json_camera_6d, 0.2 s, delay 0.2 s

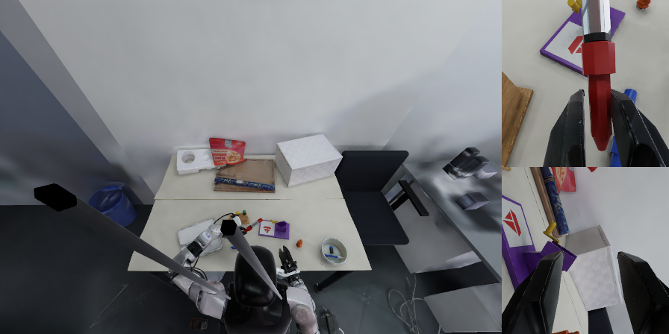R 147 380 866, -30 -77 56, 30 -63 -71, 36. L -30 319 935, 80 18 58, 36 63 -69, 14. Camera 1019, 0 -66 -75
{"right": {"position": [0.147, 0.380, 0.866], "rotation": [-0.904, 0.045, -0.425, 0.303, -0.633, -0.713], "gripper": 0.036}, "left": {"position": [-0.030, 0.319, 0.935], "rotation": [0.486, -0.757, -0.437, 0.359, 0.629, -0.690], "gripper": 0.014}}

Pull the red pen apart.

{"right": {"position": [0.054, 0.323, 0.894], "rotation": [-0.828, 0.552, 0.103, -0.389, -0.432, -0.813], "gripper": 0.036}, "left": {"position": [-0.030, 0.319, 0.935], "rotation": [0.486, -0.757, -0.436, 0.360, 0.628, -0.690], "gripper": 0.000}}
